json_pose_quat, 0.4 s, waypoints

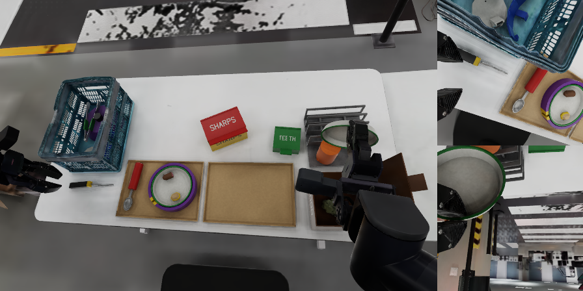R 458 -424 237, 93 -16 -32, 31 -6 95, 5. L 366 434 131, -5 -46 -89, -89 -37 25, 36. Camera 143 -205 858, 41 16 -90, 4 -99 -16
{"right": {"position": [0.458, -0.424, 0.237], "rotation": [0.445, 0.623, 0.521, 0.377], "gripper": 0.005}, "left": {"position": [0.366, 0.434, 0.131], "rotation": [0.214, 0.822, -0.517, 0.101], "gripper": 0.036}}

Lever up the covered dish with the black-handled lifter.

{"right": {"position": [0.576, -0.421, 0.225], "rotation": [0.437, 0.521, 0.638, 0.360], "gripper": 0.000}, "left": {"position": [0.378, 0.423, 0.083], "rotation": [0.158, 0.713, -0.660, 0.177]}}
